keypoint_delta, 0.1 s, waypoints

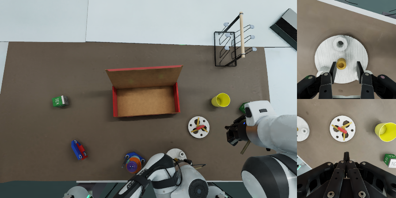R 340 609 -30, 0 100 0, 60 0 80, 0. L 165 845 -221, -2 100 -1, -97 -2 -25, 44. Camera 882, 2 99 15, 100 -2 0

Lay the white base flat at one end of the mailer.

R500500500497499495502499503 L507510503507502503499500501
